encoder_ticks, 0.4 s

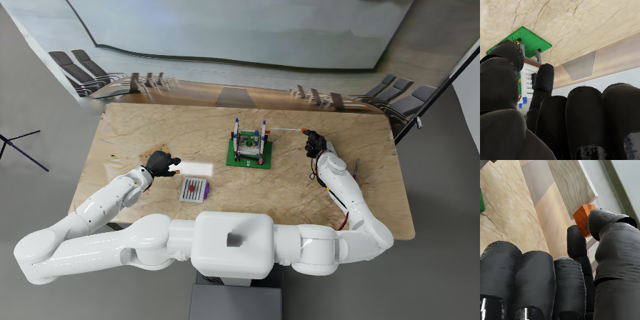R joints -70 -36 53 -85 84 7 -13, 580 -286 205, 78 47 42, -51 7 86, 14, tips 13 -133 184, 13 -157 185, -3 -130 114, 11 -124 105, 25 -126 96. L joints 28 17 4 -129 26 -4 17, 350 269 240, 8 -45 -89, 97 -17 17, 26, tips -15 140 200, -14 163 188, -25 138 99, -4 131 97, 12 130 94. Camera -166 -34 1308, 47 3 -88, 5 -100 -1
1248,1643,2646,1075,3000,2130,1901,14,13,-133,184,13,-157,185,-3,-130,114,11,-124,105,25,-126,96,2367,2238,2092,580,2346,2007,2243,26,-15,140,200,-14,163,188,-25,138,99,-4,131,97,12,130,94

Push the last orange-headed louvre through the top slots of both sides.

1252,1616,2638,1080,2993,2122,1880,0,13,-133,184,13,-158,185,-3,-130,114,11,-124,105,25,-127,96,2367,2238,2092,580,2346,2007,2243,27,-15,140,200,-14,163,188,-25,138,99,-4,131,97,12,130,94
